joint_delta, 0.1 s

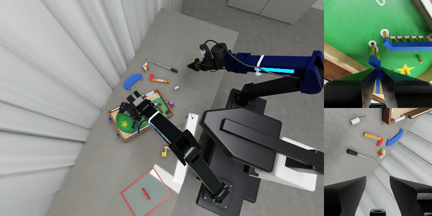R joints -11 63 31 -5 -7 45, 329 -284 219, 77 1 -64, 50 60 62, 42. L joints -25 145 118 -43 -16 -29, 527 57 92, 39 11 -91, -13 99 7, 6. Camera 303 190 962, 11 -26 -96, -92 -39 0

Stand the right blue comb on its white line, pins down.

R499500500499500501501 L501496489512500499494
